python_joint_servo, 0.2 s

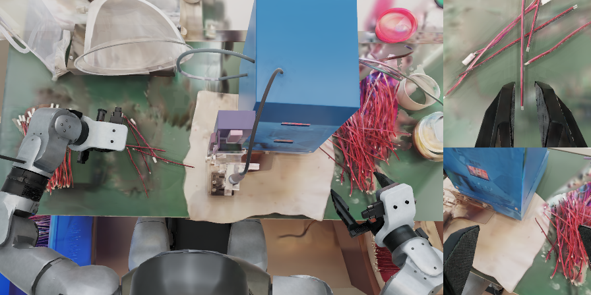R joints 26 -39 -70 -46 32 70 68, 163 -278 183, 74 31 -60, 35 -93 -5, 82. L joints -41 62 -38 10 -3 6 -77, 255 173 37, -6 -40 -91, -99 13 1, 15. Camera 148 -2 855, 12 -6 -99, -1 -100 6
right.servo_j([0.452, -0.678, -1.222, -0.798, 0.551, 1.225, 1.184])
right.gripper.move(0.082)
left.servo_j([-0.707, 1.088, -0.669, 0.168, -0.045, 0.101, -1.343])
left.gripper.move(0.015)

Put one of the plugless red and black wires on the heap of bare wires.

left.servo_j([-0.703, 1.084, -0.673, 0.174, -0.048, 0.093, -1.336])
left.gripper.move(0.014)
